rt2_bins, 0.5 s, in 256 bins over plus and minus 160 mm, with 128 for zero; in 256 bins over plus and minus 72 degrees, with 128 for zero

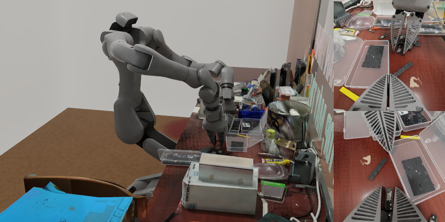R 231 -88 22, 5 42 -91, 99 -13 0, 27. L 241 34 29, 17 -68 -71, -97 -24 0, 2. Base. Camera 593 -1737 796, -33 88 -34, 94 35 0

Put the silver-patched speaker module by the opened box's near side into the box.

0 129 122 125 128 128 128 199 128 128 128 128 128 128 255 128 128 128
